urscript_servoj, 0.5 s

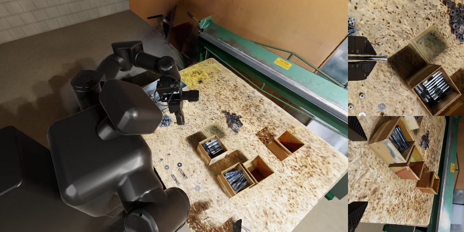R joints 42 -7 -62 -140 -14 38 70, 269 -443 123, 76 32 -57, 39 -92 0, 108. L joints -85 51 -81 -123 156 61 74, 325 82 148, 15 -16 -98, -70 -71 0, 11. Camera 14 -276 853, 35 48 -81, 81 -59 0
servoj([0.7364, -0.1222, -1.0777, -2.4463, -0.2419, 0.6663, 1.2131]) # right
rq_move(0) # right
servoj([-1.4825, 0.8934, -1.4155, -2.1413, 2.7170, 1.0731, 1.2904]) # left
rq_move(228) # left

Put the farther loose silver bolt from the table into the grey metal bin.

servoj([-1.7182, 1.3458, -1.4786, -2.2200, 2.9187, 1.1258, 1.3198]) # left
rq_move(255) # left
